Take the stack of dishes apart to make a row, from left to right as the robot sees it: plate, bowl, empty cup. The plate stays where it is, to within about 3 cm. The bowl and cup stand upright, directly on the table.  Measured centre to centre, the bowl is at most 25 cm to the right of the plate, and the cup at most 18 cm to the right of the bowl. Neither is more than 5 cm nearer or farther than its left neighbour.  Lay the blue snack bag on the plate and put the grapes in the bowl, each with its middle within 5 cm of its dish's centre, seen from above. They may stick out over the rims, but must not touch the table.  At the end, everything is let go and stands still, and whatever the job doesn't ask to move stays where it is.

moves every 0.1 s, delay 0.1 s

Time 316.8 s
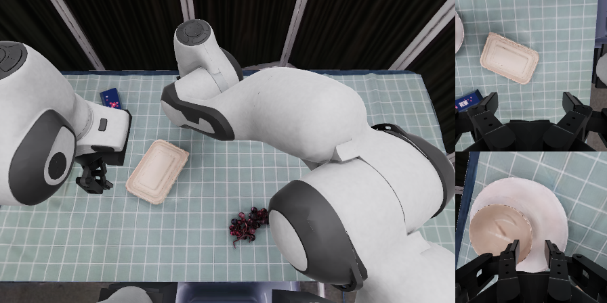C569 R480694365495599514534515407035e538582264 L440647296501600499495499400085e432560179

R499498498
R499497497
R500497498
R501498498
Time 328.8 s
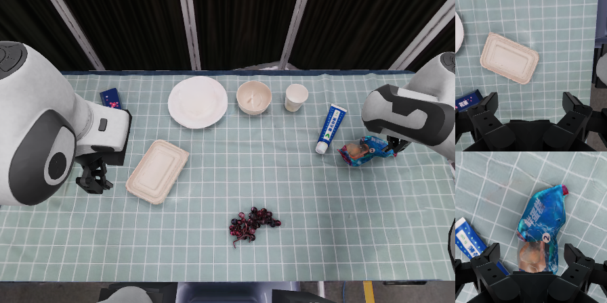C569 R612695333502600500539499408084e577564243 L440647296501600499495499400085e432560179

R494501492
R493500494
R493499495
R494499495
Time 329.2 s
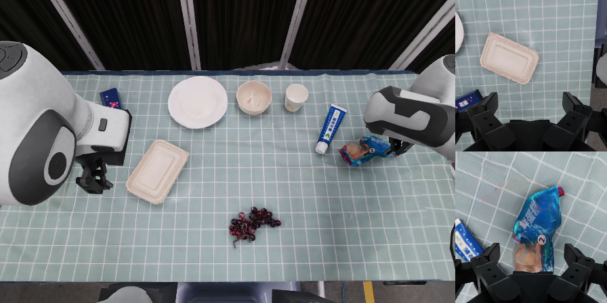C569 R613695332502600499539499408084e577564243 L440647296501600499495499400085e432560179

R494499495
R494498496
R496497497
R497496498
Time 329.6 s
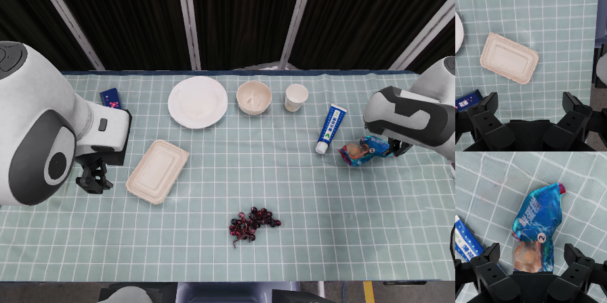C569 R611696331500600499540499408084e577564243 L440647296501600499495499400085e432560179

R498496498
R499496498
R500497499
R500498499
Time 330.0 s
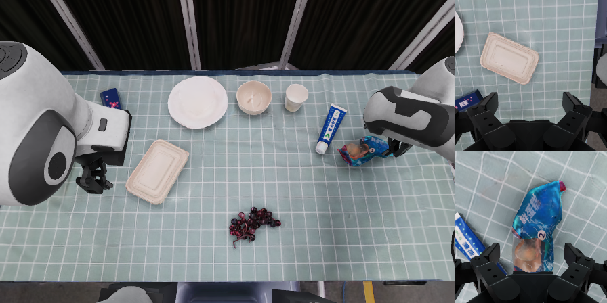C569 R611695331499600500540500408084e577563242 L440647296501600499495499400085e432560179

hold
hold
hold
hold
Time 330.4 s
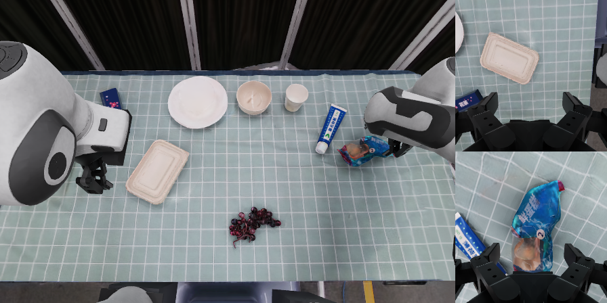C569 R611695331500600500540501408084e577564243 L440647296501600499495499400085e432560179

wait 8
R501512502
R501524502500501500500
R501534502
R501539501
R502537501
R502531501
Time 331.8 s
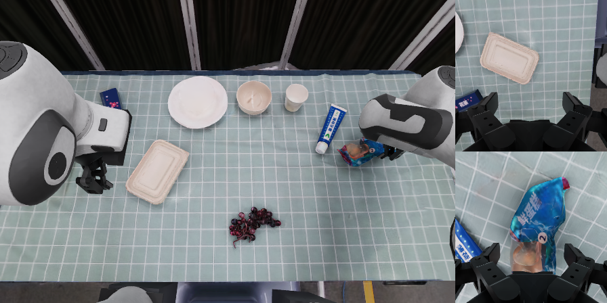C569 R610704330499600501540501408084e579566246 L440647296501600499495499400085e432560179

R503524502
R504518502
R505515502
R505513502
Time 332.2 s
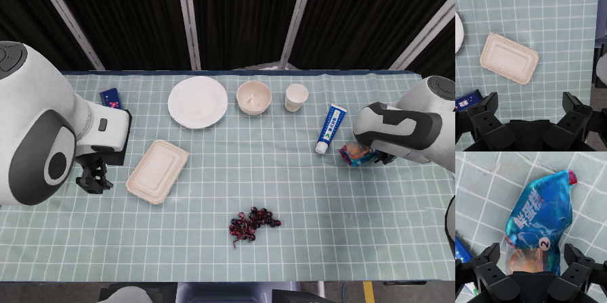C569 R610709330498600501540501408084e581568249 L440647296501600499495499400085e432560179

R505513501
R505514500
R505514499
R505511499
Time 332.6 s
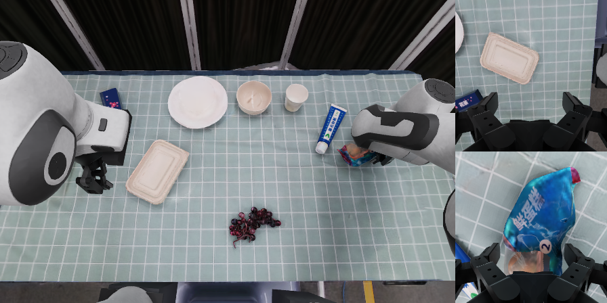C569 R609711330498600501540502408084e581569250 L440647296501600499495499400085e432560179

R505509500
R505506500
R505505500
R505505500
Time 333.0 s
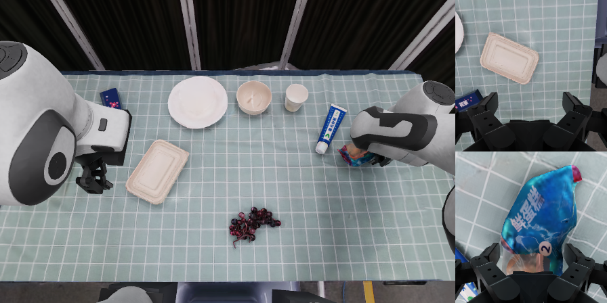C569 R610712330498600501540502408084e582570251 L440647296501600499495499400085e432560179

R505505500
R504505501
R503504501
R501503502
R500501503
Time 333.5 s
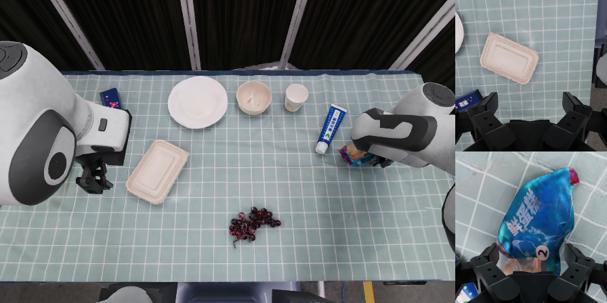C569 R611714329499600500540501408084e582570251 L440647296501600499495499400085e432560179

R500500503
R500499503
R501499503
R501499502
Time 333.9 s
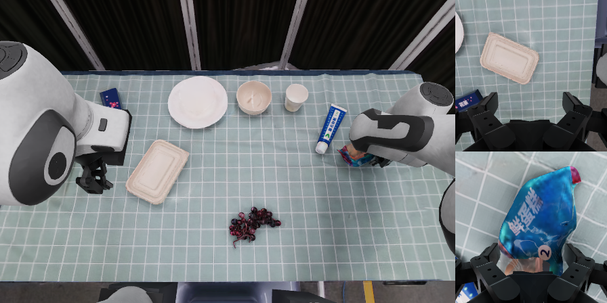C569 R610713330500600500539501408084e582571251 L440647296501600499495499400085e432560179

hold
hold
hold
hold
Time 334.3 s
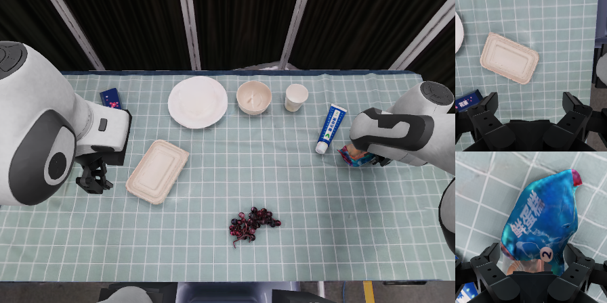C569 R611713330500600501539501408084e582571252 L440647296501600499495499400085e432560179

hold
R500499499499501500460
R500499499499501500460
R500499499499500500460
R500500498499500500460
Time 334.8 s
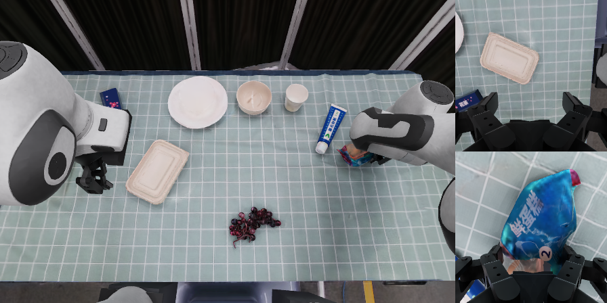C569 R611713330500600500539500408066e582571252 L440647296501600499495499400085e432560179

R499501498500500500460
R499501498500500500460
R499501499500500500460
R499500499
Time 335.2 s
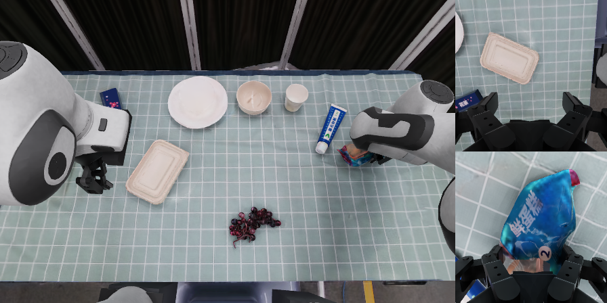C569 R611713330500600500539500408066e581570251 L440647296501600499495499400085e432560179

R499500499
R499500499
R499500499
R499493499
R499485499
R499469499
R499453499
R500439500
R499430500
R497436499
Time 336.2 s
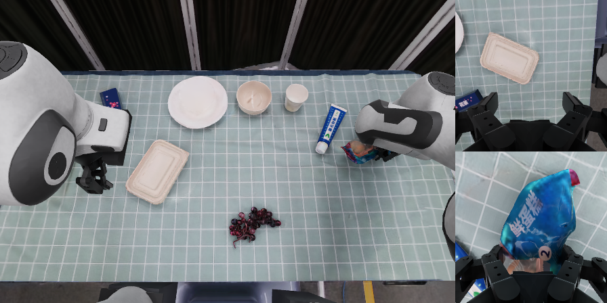C569 R612700330501600498539498408066e578566245 L440647296501600499495499400085e432560179

R496445498
R494464498
R493480498
R492490499
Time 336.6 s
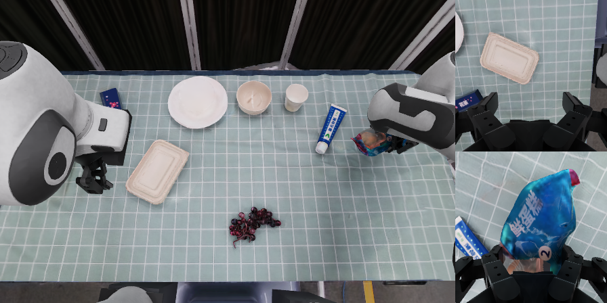C569 R613690330502600499539498408066e576562240 L440647296501600499495499400085e432560179

R492495499
R494495499
R496495498
R499495497
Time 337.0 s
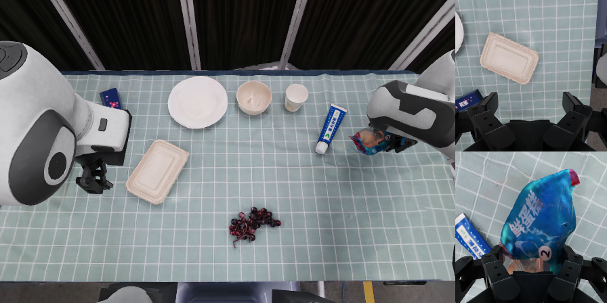C569 R610690331500600499538499408066e575561239 L440647296501600499495499400085e432560179

R501495497
R502497497
R501498497
hold
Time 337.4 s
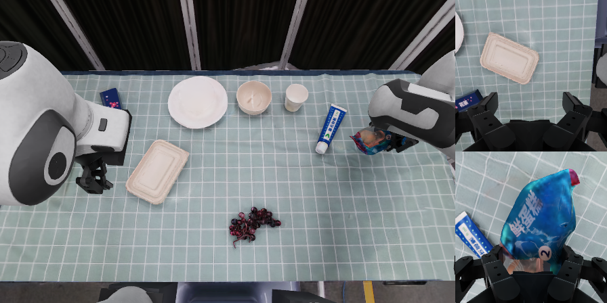C569 R611688330500600500539500408066e575561238 L440647296501600499495499400085e432560179

hold
hold
hold
hold
hold
R501501501
R501501501
R501501501
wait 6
R490501505500499499490
R480501508500497499490
R458501515501495499490
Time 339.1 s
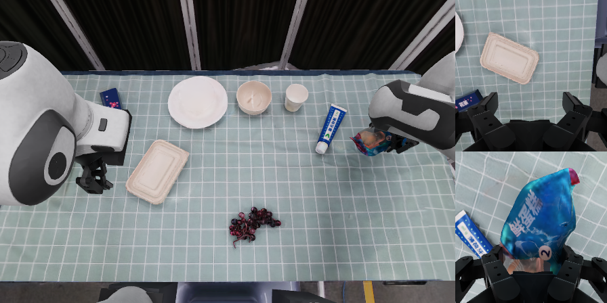C569 R608688331499600500541500409066e574561238 L440647296501600499495499400085e432560179

R440501521501493498490
R424501525501491497490
R417501526501491496490
R417502526501490496490
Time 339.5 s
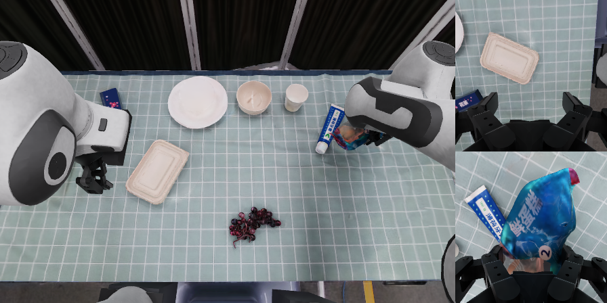C569 R589688337499600501548501412066e570561239 L440647296501600499495499400085e432560179

R420502526501490495490
R423503528502490495490
R425503532502491495490
R424504535502491496490
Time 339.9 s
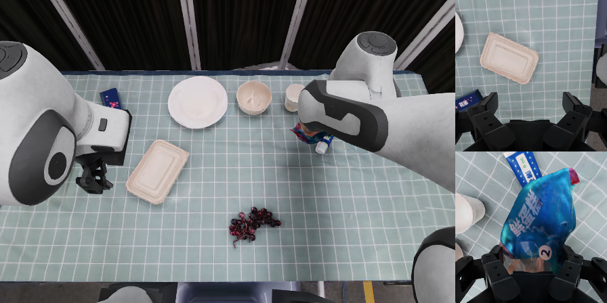C569 R559687343502600503560501420066e563562243 L440647296501600499495499400085e432560179

R423506538501491496490
R423507538501490496490
R422508538500490496490
R422508538500491496490
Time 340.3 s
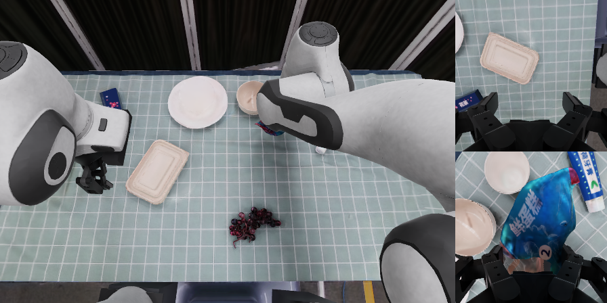C569 R538687350502600505568502427066e558565248 L440647296501600499495499400085e432560179

R422507538500491495490
R421507539500491495490
R421506539500491495490
R420507539501491495490
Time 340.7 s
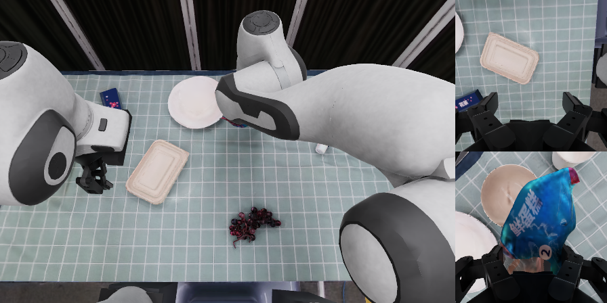C569 R513687358503600506576502435066e551571256 L440647296501600499495499400085e432560179

R421507540501492495490
R428508538501493495490
R436508536501494495490
R445513533502495495490
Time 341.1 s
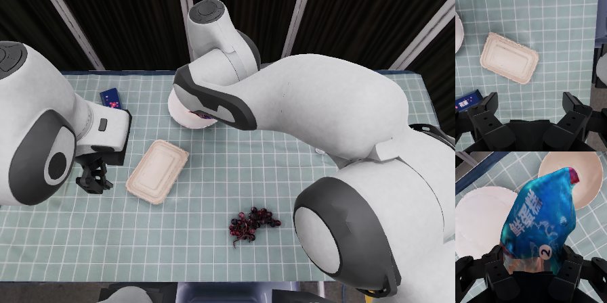C569 R487687366504600507583500444066e542582265 L440647296501600499495499400085e432560179

R452518531502496495490
R464528526502498496490
R473537522502500496490
R485545518502501496490
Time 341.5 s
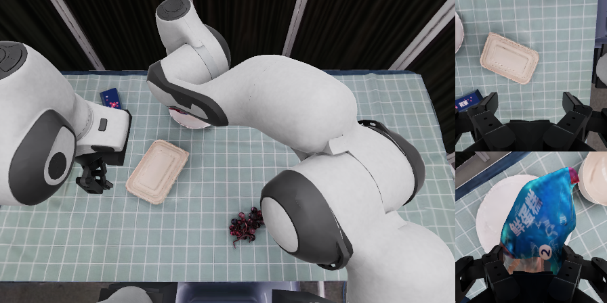C569 R476692370504600507585501448066e536591270 L440647296501600499495499400085e432560179

R494549515502502496490
R498543514502502496490
R499536513503502496490
R498527513504501496490
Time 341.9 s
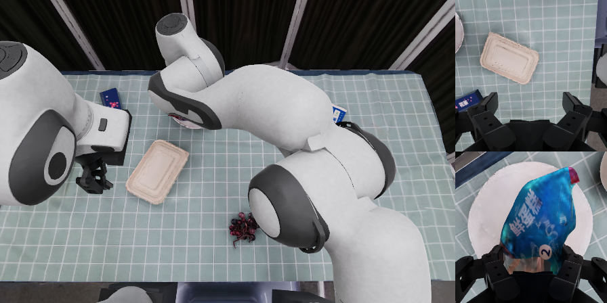C569 R475705371504600505585499448066e534599274 L440647296501600499495499400085e432560179

R497520512505501496490
R496512511505501496490
R497507510504502496490
R497504510504502496490
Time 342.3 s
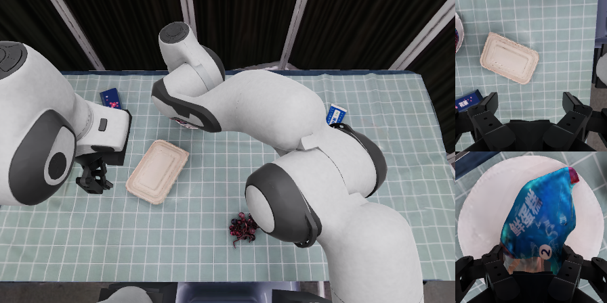C569 R475709372504600505585499448066e533602275 L440647296501600499495499400085e432560179

R498503510504502496490
R498504509504501496490
R499504509504501496490
R498505507503501497490
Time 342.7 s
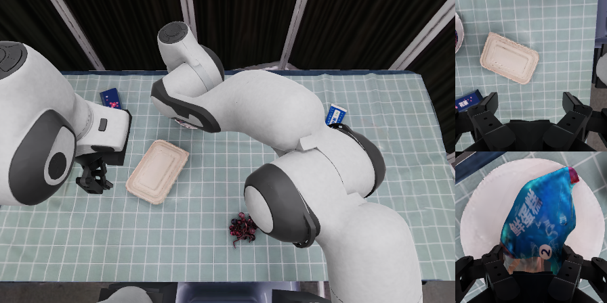C569 R475709373506600507585499448066e532603275 L440647296501600499495499400085e432560179

R498504505
R499502503
R501500502
R502499501
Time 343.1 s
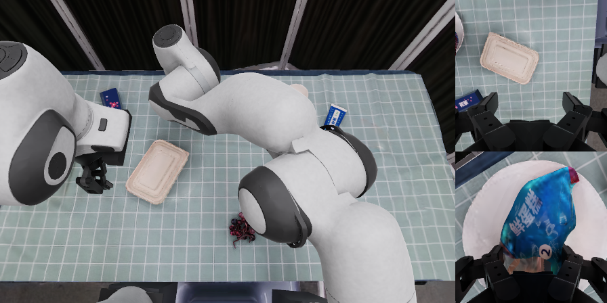C569 R474711374508599509585498447066e531605275 L440647296501600499495499400085e432560179

R502498500
R501498499
R501499498
R501499497
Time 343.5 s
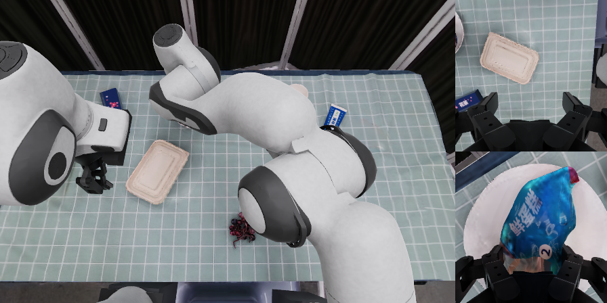C569 R475710374508599509585498447066e531605275 L440647296501600499495499400085e432560179

R501499497
R501499497
R501499497
R501499497
R501499498
R501499498
R500499498
R500499498
R500499498
R500499498
R500499498499500500519
R500499498499500500519
R500498499500500500519
R500498500500500500513
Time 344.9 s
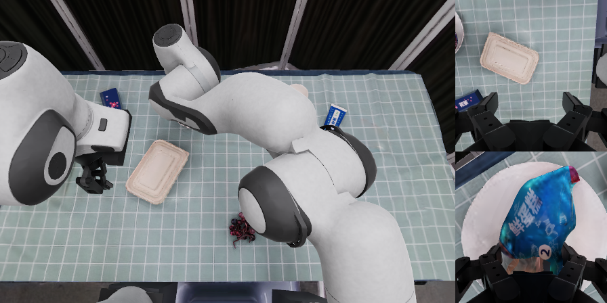C569 R475710374508599509585498447084e531605275 L440647296501600499495499400085e432560179

R500488499
R500479498
R500459497
R500442496499500501500
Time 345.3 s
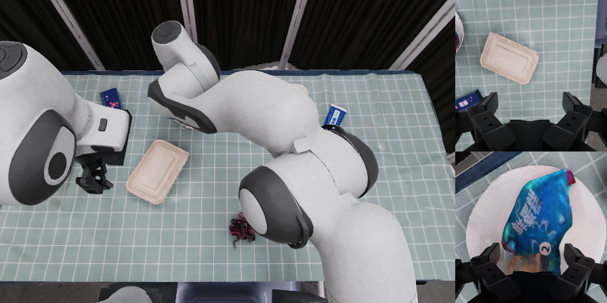C569 R474706374508599509585498447084e532602274 L440647296501600499495499400085e432560179

R511432488
R523429480498499502500
R543447467497499502500
R560466457496499502500
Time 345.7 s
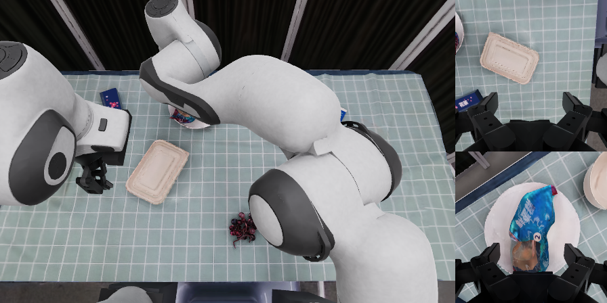C569 R481683372508599509584498446084e538588267 L440647296501600499495499400085e432560179

R572484450496499502500
R575495447497499503500
R575498446498499503500 L509504498500498500500
R573497446499499503500 L519508496500497500500
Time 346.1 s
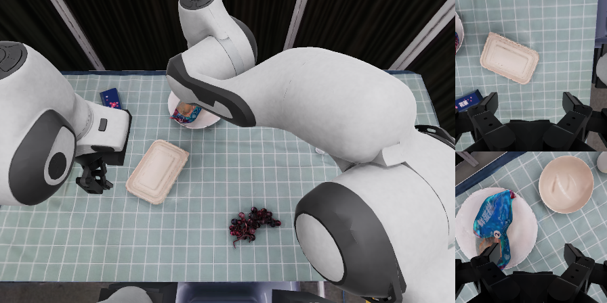C569 R500679361508600505584496447084e547574258 L440647296501600499495499400085e432560179

R571494448499499504500 L539516491500493500500
R569491449500500504500 L557523487501490500500
R569490451500500504500 L571530485502487500500
R568489453501500504500 L576534483502486500500
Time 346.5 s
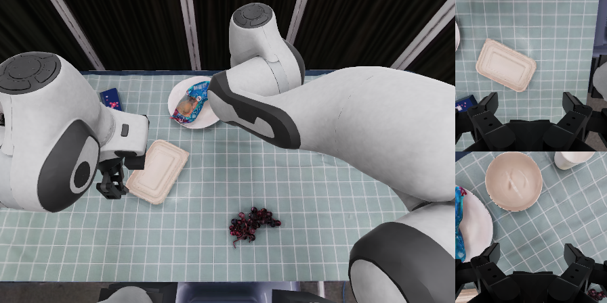C569 R523678346506600502585496447084e554563244 L452652293500600498503498400085e433560179

R568489455501500504500 L577537483502485499500
R569489457502500503500 L576538484501485499500
R570489458502500503500 L576540485501485499500
R569489459502500503500 L576541486500484499500
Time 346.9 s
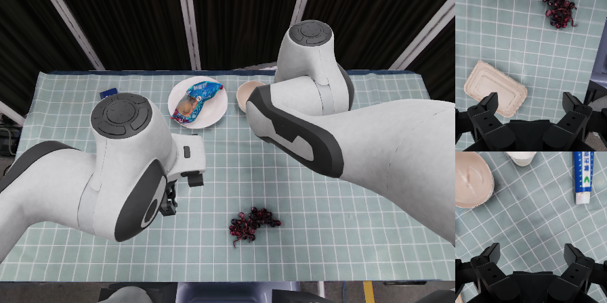C569 R545676332505600500585496447084e557556230 L474662286499600500517500401085e434559181

R568489459502500504500 L577543486499484499500
R568488460503500504500 L577545486499484498500
R568488461503500504500 L577548487498485498500
R568488462503500503500 L578549488498485497500
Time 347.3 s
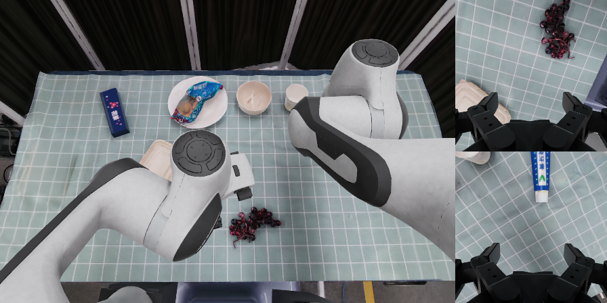C569 R570674317503600498585496447084e558553216 L496676280497600503533503406085e441555194

R565488463503500503500 L576553489497485497500
R562488464502500503500 L571556490497485497500
R550489471502500503500 L555553496497487498500
R540490477502500503500 L542548500496489497500
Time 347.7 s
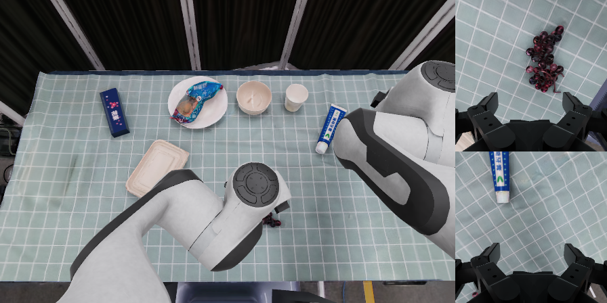C569 R587672307502600498585497447084e559552208 L512690276497600503544504411085e448553210

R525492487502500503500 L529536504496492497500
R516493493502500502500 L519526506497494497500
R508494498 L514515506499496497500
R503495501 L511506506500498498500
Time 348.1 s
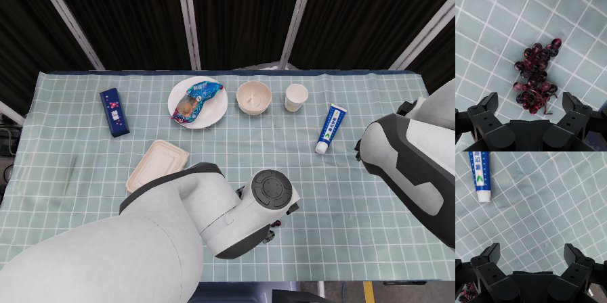C569 R594671302501600498584498446084e559552204 L517700275499600499550500414085e451555227

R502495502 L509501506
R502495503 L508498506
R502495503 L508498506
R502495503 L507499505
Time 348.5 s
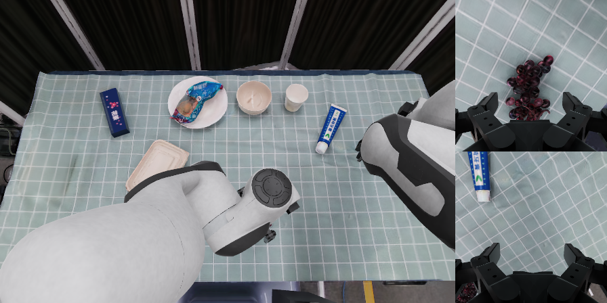C569 R594671302501600498585498447084e559552204 L518700276499600500551500414085e452555230

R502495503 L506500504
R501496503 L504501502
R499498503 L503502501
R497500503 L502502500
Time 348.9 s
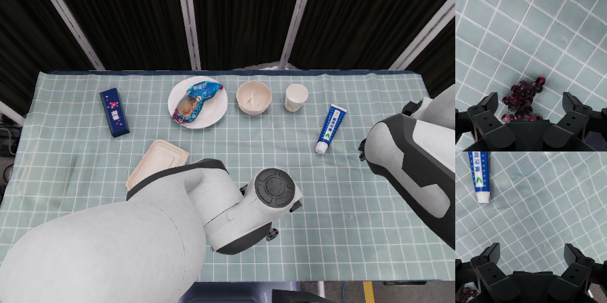C569 R595669302501600499585499447084e559552203 L519699277499600501551501414085e452555230

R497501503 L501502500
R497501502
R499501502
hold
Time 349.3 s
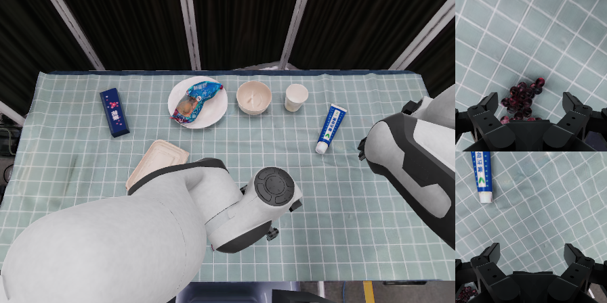C569 R594669303500600500585500447084e559552203 L519700277500600500551500414085e452555231

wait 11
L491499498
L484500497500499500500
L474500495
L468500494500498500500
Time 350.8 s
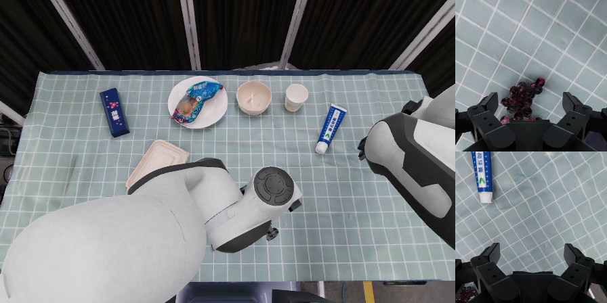C569 R595669303500600500585500447084e559552203 L517701276500600499552499415085e452555230

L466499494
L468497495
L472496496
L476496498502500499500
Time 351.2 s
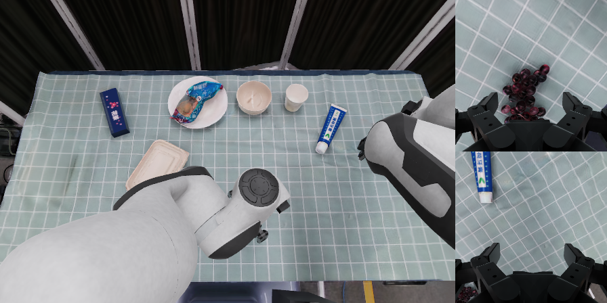C569 R595670303500600500585500447084e559552203 L511701275499600498553499415085e451554226

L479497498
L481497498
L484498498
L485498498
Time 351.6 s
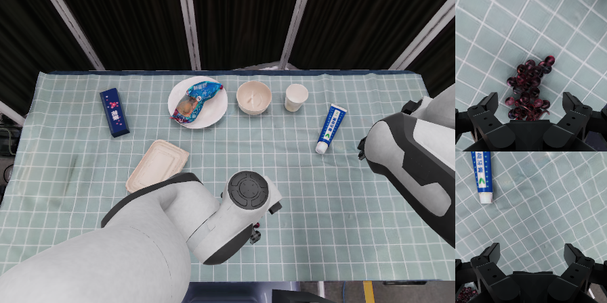C569 R595670303500600500585500447084e559552204 L508701274499600499554499416085e450554223

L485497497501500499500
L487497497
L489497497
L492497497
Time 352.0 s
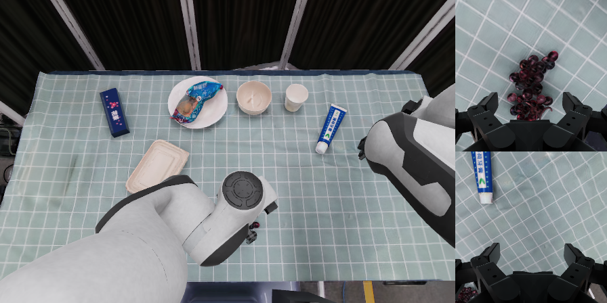C569 R595670303500600500585500447084e559552204 L505701274499600499555500416085e450554221

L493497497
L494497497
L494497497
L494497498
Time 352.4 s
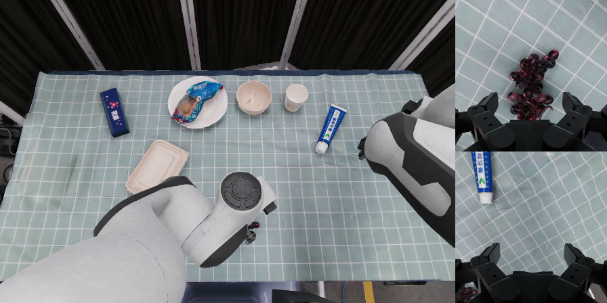C569 R595670303500600500585500447084e559552204 L505701274500600499554499416085e450553220

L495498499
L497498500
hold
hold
